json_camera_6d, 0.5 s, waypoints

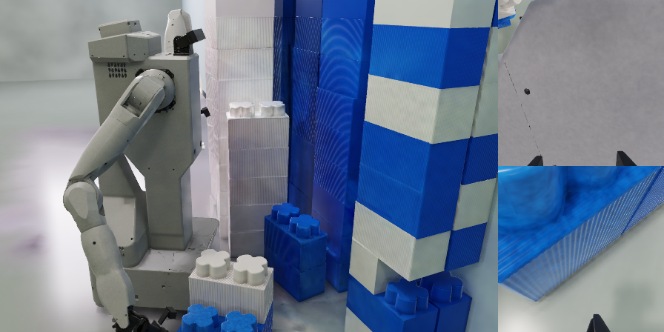R -262 615 1507, 59 57 58, 58 20 -79, 0. L -290 -183 2055, 1 63 -78, -29 -74 -61, 38. Camera 1268, 0 -94 -34
{"right": {"position": [-0.262, 0.615, 1.507], "rotation": [0.565, -0.797, 0.212, 0.581, 0.202, -0.788], "gripper": 0.000}, "left": {"position": [-0.290, -0.183, 2.055], "rotation": [0.958, -0.228, -0.174, -0.287, -0.741, -0.607], "gripper": 0.038}}

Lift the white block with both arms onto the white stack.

{"right": {"position": [-0.258, 0.615, 1.508], "rotation": [0.553, -0.805, 0.217, 0.589, 0.193, -0.785], "gripper": 0.000}, "left": {"position": [-0.291, -0.182, 2.055], "rotation": [0.958, -0.232, -0.171, -0.288, -0.744, -0.603], "gripper": 0.038}}
